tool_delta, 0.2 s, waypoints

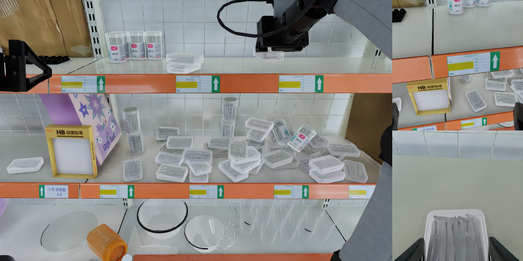R 180 83 615, -10 49 87, 99 0 11, 52. L -291 88 383, 14 33 93, 99 0 -15, 98. Camera 438, 0 46 89, 100 0 0

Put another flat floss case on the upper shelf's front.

R474497517500494498489 L500500500500500500501
